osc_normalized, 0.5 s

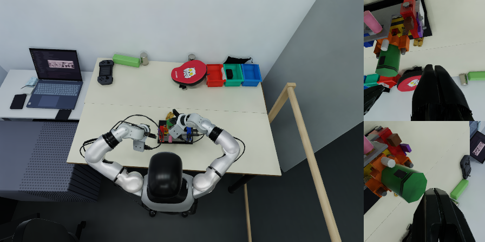R 324 11 236, 32 64 -70, 32 62 72, 0. L 266 114 240, 48 -12 -87, 24 97 0, 0. Camera -155 -40 1126, 48 0 -88, 3 -100 2

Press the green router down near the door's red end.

[-0.006, 0.027, -0.066, -0.019, 0.024, 0.007, 1.00, 0.000, 0.001, -0.002, 0.000, 0.000, 0.000, 1.00]
